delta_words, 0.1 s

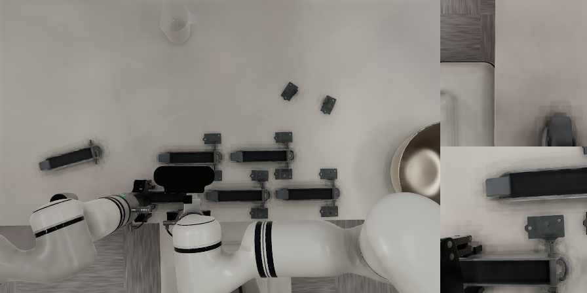R -69 681 -130, -14 99 -6, 99 14 1, 30. L -159 700 -96, 11 99 0, -2 0 100, 41. Camera 720, 0 100 3, 100 0 0

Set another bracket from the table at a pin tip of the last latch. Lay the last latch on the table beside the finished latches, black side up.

R right 21 up 25 away 19 ccw 1 open 2 L right 0 tipaway 0 open 4
